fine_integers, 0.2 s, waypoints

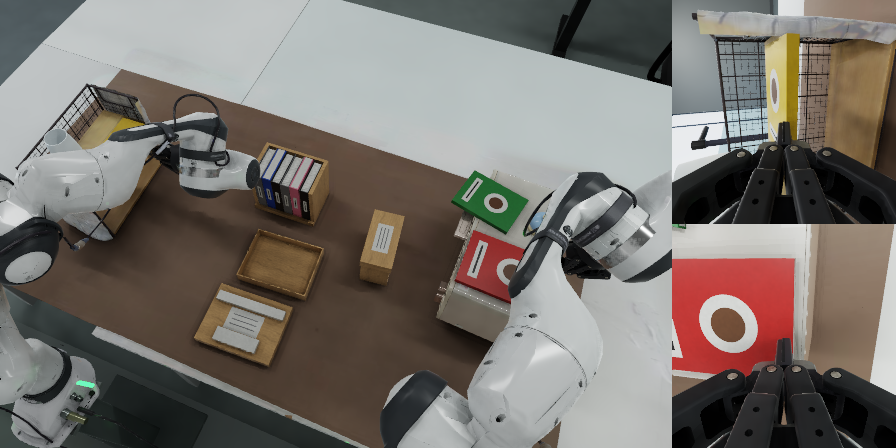R 557 -604 281, 1 18 -98, -5 -98 -18, 0. L 565 416 182, 5 96 -27, 0 -27 -96, 0. Camera 5 -341 1189, 46 19 -87, 38 -93 0
55683,-60433,28050,-29587,827,-94,0,56455,41594,18225,-18445,290,-467,0

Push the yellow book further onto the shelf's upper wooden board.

55679,-60430,28045,-29587,819,-96,0,57720,41665,17481,-18626,-369,325,39
